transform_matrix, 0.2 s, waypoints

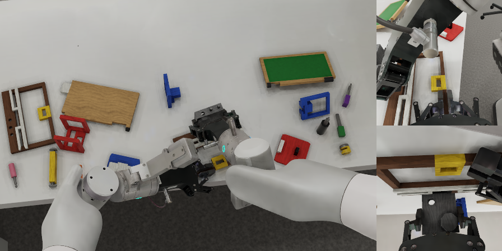R 619 -9 50, 66 17 -73, -25 97 0, 58. L 525 10 13, 22 -84 -50, -97 -25 -1, 7. Camera 193 89 1060, 38 -5 -92, -12 -99 0
right matrix: -0.704 -0.253 0.663 0.619 -0.186 0.967 0.172 -0.009 -0.685 -0.002 -0.728 0.050; gripper: 0.058
left matrix: 0.117 -0.969 0.217 0.525 -0.486 -0.246 -0.839 0.010 0.866 -0.007 -0.500 0.013; gripper: 0.007

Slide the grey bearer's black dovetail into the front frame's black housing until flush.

right matrix: -0.708 -0.252 0.660 0.615 -0.187 0.968 0.170 -0.011 -0.681 -0.003 -0.732 0.051; gripper: 0.017
left matrix: 0.118 -0.969 0.219 0.526 -0.486 -0.248 -0.838 0.011 0.866 -0.007 -0.500 0.013; gripper: 0.000
